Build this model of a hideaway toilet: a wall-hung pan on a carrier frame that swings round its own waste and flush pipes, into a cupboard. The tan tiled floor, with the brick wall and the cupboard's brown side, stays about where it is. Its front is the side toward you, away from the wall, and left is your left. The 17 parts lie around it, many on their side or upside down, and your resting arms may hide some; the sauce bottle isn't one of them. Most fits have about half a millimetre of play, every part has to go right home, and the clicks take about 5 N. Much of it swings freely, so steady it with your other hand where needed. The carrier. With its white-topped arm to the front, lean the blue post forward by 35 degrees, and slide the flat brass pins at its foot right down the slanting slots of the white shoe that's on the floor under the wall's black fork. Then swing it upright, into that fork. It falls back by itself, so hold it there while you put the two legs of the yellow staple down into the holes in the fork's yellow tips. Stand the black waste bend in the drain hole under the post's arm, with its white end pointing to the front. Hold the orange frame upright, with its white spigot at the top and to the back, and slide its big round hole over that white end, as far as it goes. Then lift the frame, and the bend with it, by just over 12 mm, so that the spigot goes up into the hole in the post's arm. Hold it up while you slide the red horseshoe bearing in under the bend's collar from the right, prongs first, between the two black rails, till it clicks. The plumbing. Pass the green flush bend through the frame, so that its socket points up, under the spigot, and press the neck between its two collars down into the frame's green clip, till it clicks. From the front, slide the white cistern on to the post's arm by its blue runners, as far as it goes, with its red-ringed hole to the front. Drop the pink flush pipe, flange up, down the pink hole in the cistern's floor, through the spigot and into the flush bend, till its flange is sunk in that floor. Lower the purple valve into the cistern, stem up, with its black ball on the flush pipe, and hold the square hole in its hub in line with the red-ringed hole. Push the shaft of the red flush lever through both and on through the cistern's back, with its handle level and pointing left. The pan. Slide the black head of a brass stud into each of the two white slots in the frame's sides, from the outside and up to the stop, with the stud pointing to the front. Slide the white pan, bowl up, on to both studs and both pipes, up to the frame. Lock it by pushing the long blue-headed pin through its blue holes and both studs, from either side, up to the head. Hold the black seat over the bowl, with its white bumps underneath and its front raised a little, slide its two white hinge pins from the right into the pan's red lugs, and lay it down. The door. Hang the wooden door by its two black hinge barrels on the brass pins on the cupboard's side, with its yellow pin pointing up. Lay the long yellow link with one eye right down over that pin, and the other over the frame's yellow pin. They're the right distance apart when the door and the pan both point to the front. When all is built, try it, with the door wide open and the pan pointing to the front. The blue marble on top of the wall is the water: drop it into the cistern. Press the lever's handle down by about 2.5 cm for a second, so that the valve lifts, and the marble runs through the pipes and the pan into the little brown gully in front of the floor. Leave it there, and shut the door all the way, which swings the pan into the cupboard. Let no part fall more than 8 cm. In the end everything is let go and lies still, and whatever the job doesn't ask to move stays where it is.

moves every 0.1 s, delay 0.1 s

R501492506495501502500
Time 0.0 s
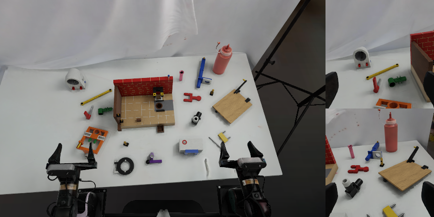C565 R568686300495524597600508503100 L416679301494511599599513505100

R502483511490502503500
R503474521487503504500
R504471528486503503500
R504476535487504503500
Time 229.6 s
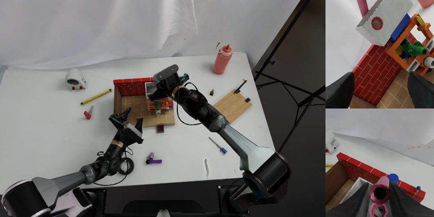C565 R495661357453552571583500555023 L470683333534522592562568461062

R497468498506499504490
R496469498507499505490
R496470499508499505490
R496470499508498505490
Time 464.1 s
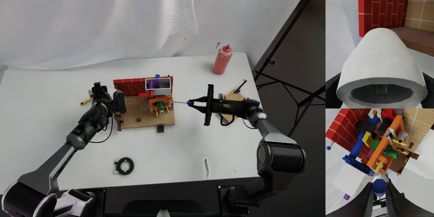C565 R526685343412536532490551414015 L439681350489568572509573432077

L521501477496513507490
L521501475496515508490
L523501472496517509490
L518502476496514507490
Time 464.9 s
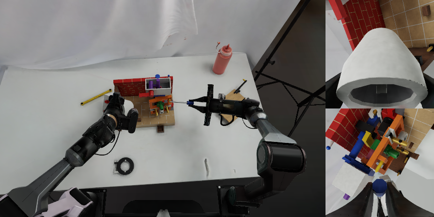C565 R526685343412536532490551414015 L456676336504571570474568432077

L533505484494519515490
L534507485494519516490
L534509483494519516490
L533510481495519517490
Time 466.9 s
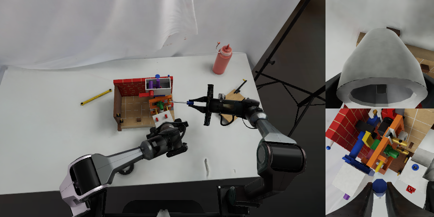C565 R526685343412536532490551414015 L502701323493587548405509470077

L500515500498503507490
L498513503498502506490
L497514504498502506490
L496514506498502506490
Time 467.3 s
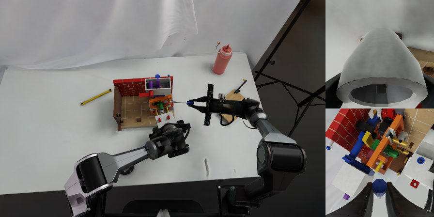C565 R526685343412536532490551414015 L504703323492588548404506472077

L496514507498502506490
L496513507498501506490
L495512505498501505490
L495510502499500504490
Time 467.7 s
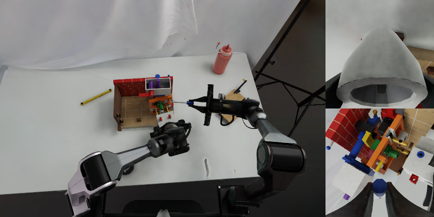C565 R526685343412536532490551414015 L504704324491588547403504474077

L494509501499500504490
L494509501499500504490
L494509501499500504490
L494509500499500504490
L495508500499500504490
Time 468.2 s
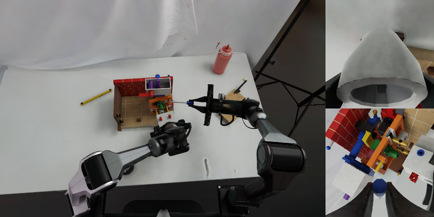C565 R526685343412536532490551414015 L504705325491588547403503475077

L495505501499500503490
L496503501
L497501500
hold
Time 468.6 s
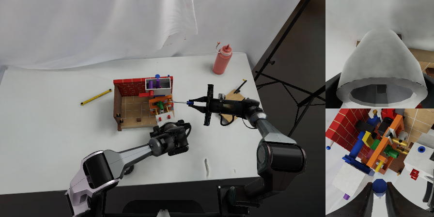C565 R526685343412536532490551414015 L503707325488588546403501474077

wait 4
L500500502
L499500504
L498501506500501500490
L497501507
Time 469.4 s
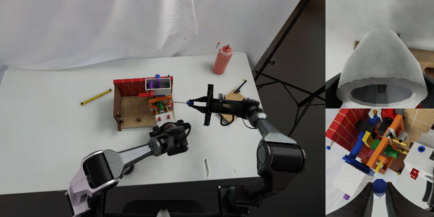C565 R526685343412536532490551414015 L502707325488588546403500475077

L499501506
L501501504
L503500502
L503500501
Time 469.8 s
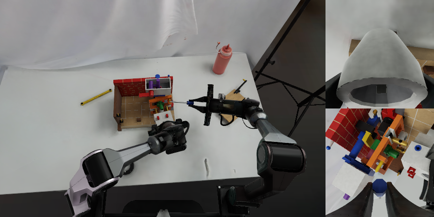C565 R526685343412536532490551414015 L501707326487588546403499475077

L503500501
L503500501
L502500501
L502500501
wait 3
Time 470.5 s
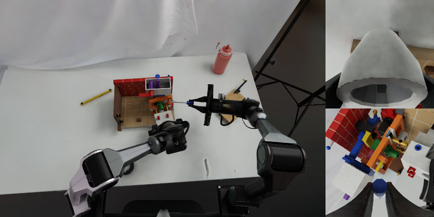C565 R526685343412536532490551414015 L501707327488588546403499475077

L500500500500501500490
L500501500500502499490
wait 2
L500497500
L500497500
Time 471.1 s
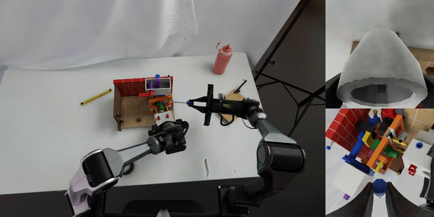C565 R526685343412536532490551414015 L501708327488588546403499477077

L500497500
L500498500
hold
hold
hold
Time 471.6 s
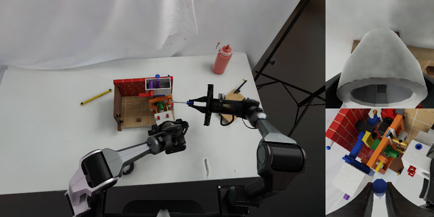C565 R526685343412536532490551414015 L501707327489588546403500477077

hold
L501500500
L502500499501501501490
hold
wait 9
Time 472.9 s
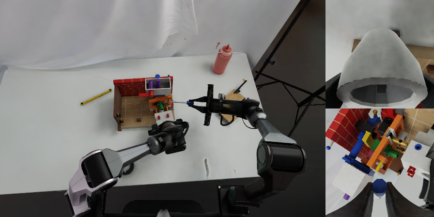C565 R526685343412536532490551414015 L502707327489588547403500478077

hold
L499500504
L497500507500499500490
L497500509
L497500510
L496500512
L496500512
L496500511
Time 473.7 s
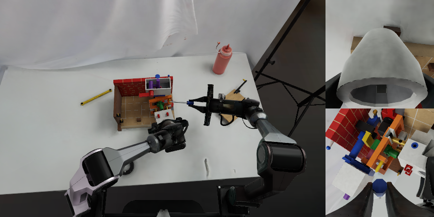C565 R526685343412536532490551414015 L501707329489588547403499477077

L497500510
L497500511
L497499511
L498500508
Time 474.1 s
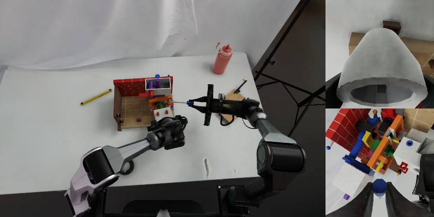C565 R526685343412536532490551414015 L500707332488587547403499477077

L498500505
L499500503
L499500503
L499500503
L499500503
L499500502
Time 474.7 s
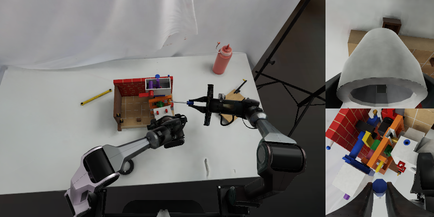C565 R526685343412536532490551414015 L500707333488587547403499477077

hold
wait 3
L499500503
L498500505
L498500507
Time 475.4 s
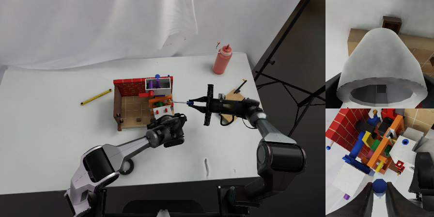C565 R526685343412536532490551414015 L500707334488588547403499477077

L498500507
L498500507
L499500506
L499501505
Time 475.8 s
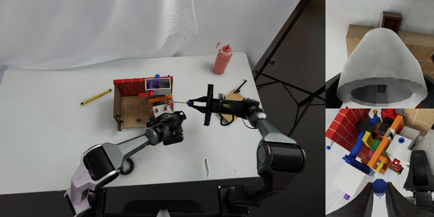C565 R526685343412536532490551414015 L499707336489588546403500477077

L499501505
L498501505
L498501505
L498501504
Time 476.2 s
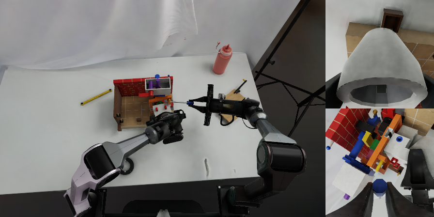C565 R526685343412536532490551414015 L499707337489588546403500477077

L498500504
L498500504
L498501503
L498501503
L498501503
L498501503
L499501503
L499501503
L499500502
L498500502
L499500502
L499500502
L499500502
L499500501
L499500501
L499500501
L499501501
L499500501
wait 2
L498501501501501500490
L496501501501503500490
L495501500501504500490
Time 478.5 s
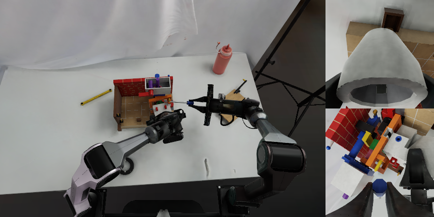C565 R526685343412536532490551414015 L499707337489588546403500477077

L495501500501505500490
L495501500501506500490
L495500500501506500490
L494500500501506500490
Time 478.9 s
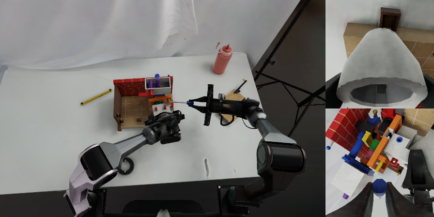C565 R526685343412536532490551414015 L498708337491588548402500482077

L495500500501506500490
L496500501501504500490
L497500501
L498500501
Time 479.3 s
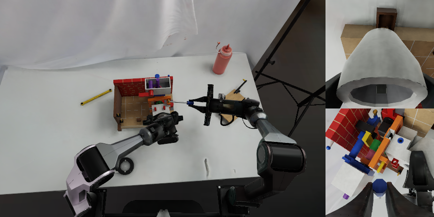C565 R526685343412536532490551414015 L497708336493587548401500486077

L498500501
L498500501
L498500501
L498500501
L498500501
L498500501
L498500501
L498500501
hold
L498500501
R504508503501499497490 L498500501
R507517506502497493490 L498500501
R512528509502497490490 L498500501
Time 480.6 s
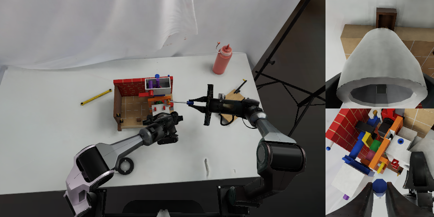C565 R526686344412537531491551414015 L497708336494587548401500487077

R516535509501497487490 L498500501
R516537510500499487490 L498500501
R514535510499499487490 L498500501
R511529508499500489490 L498500501
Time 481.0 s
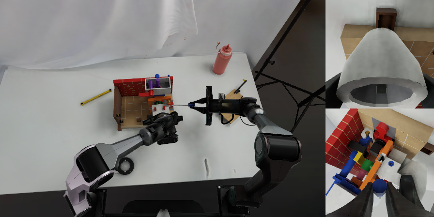C565 R529696346416546528500551414015 L497708336494587548401500487077

R509524507500499491490
R506520506500499492490
R504517506500499493490
R503514505501499493490 L498500501
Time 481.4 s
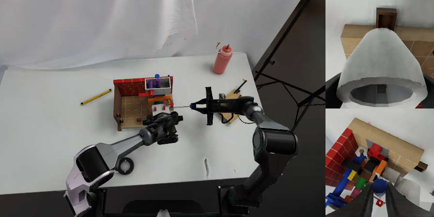C565 R532703348420554527505550413015 L497708336494587548401500487077

R503511504500499494490 L498500501
R500509503500499495490
R498509502500500496490 L498500501
R496509501500500496490 L498500501
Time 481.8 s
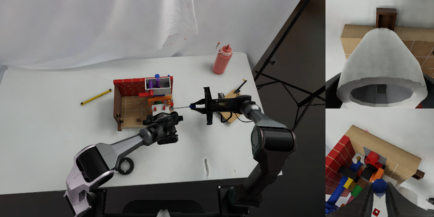C565 R532706350422558526508550414015 L497708336494587548401500487077

R497508501500500497490 L498500501
R499506501
R500504501 L498500501
R501503501
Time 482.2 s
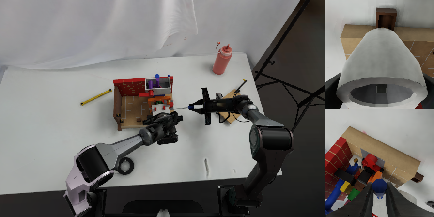C565 R530708350423559525510549414015 L497708336494587548401500487077

R501502501 L498500501
R501502501
R502502501 L498500501
R501501501 L498500501
L498500501
L498500501
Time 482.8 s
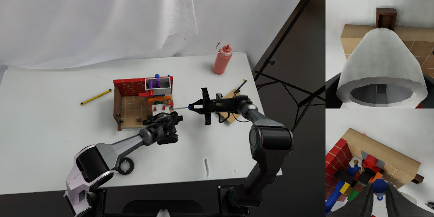C565 R530708350424560526510549414015 L497708336494587548401500487077

L498500501
L498500501
L498500501
L498500501
R497500500 L498500501
R494501500 L498500501
R493501501 L498500501
R495500501
R498499501 L498500501
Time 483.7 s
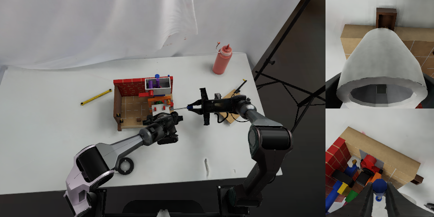C565 R529709350424560525511550414015 L497708336494587548401500487077

R499499501
R500499502
R500499502
R500498501 L498500501
R500499501 L498500501
L498500501
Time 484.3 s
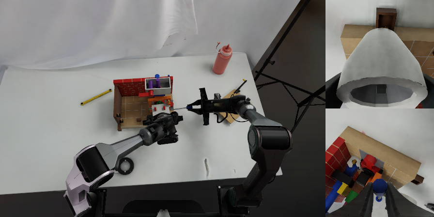C565 R528709350424560525511550414015 L497708336494587548401500487077

L498500501
L498500501
L498500501
L498500501
L498500501
R498500500
R496500500 L498500501
R494500499 L498500501
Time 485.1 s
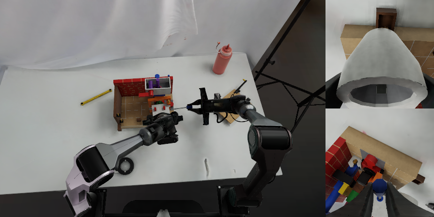C565 R528709350424560526510550414015 L497708336494587548401500487077

R493500499 L498500501
R493500499
R494500498 L498500501
R493500498
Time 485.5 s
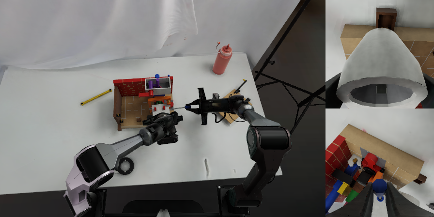C565 R526709350424560526510550414015 L497708336494587548401500487077

R491499498 L498500501
R492499498
R492500498
R492500498
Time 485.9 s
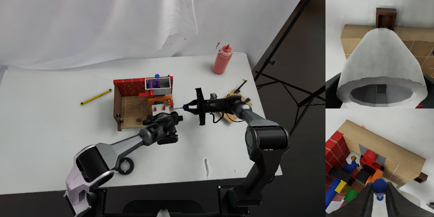C565 R524709350424560525511550414015 L497708336494587548401500487077

R494500498
R496500499
L499500501
hold
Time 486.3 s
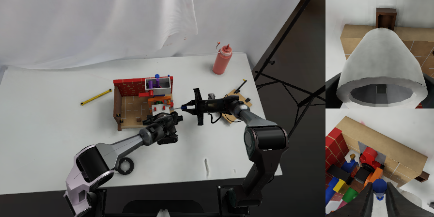C565 R522709349424560525511550414015 L497708336494587548401500487077

L498500501
L498500501
L499500501
hold
L499499501
hold
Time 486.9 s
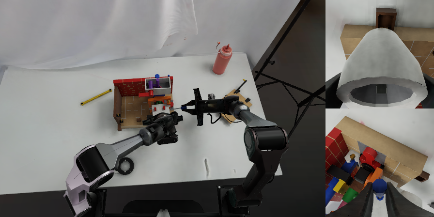C565 R522709349424560525510550414015 L497708336494587548401500487077

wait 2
L498500501
L498500501
R495500499 L499499501
R489500499 L499500501
R490500498 L498500501
R489500499 L498499501
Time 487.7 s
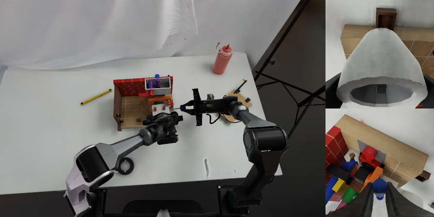C565 R520709349424560525511550414015 L497708336494587548401500487077

R490500499 L499500501
R489500499
R493500499 L499499501
R493500499 L499499501
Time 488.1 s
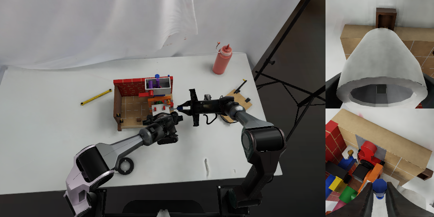C565 R517709348424560525510549414015 L497708336494587548401500487077

R493500499 L498500501
R491500499
R491500499
R494500499
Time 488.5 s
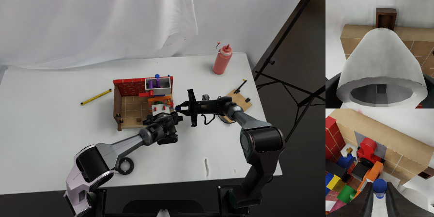C565 R515709348424560526510549414015 L497708336494587548401500487077

R497500500
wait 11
R497500499
R494500499
R493500499
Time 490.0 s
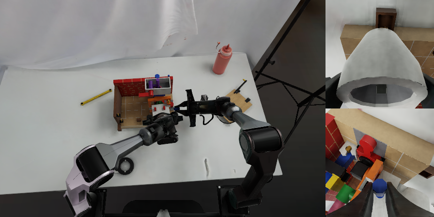C565 R513709348424560526510549414015 L497708336494587548401500487077

R492500499
R492500499
R492499499
R495499499
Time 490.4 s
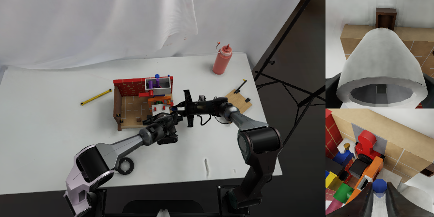C565 R511709348424560526510549414015 L497708336494587548401500487077

R497499500
hold
hold
L499499501
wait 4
L499500501
hold
hold
hold
R498500499 L499499501
R496500499
R495500499
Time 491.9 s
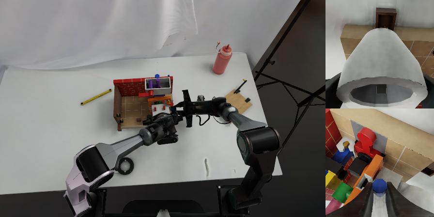C565 R509709347425561526510549414015 L497708336494587548401500487077

R494500499
R494500499 L499500501
R494500499 L499500501
R495500499
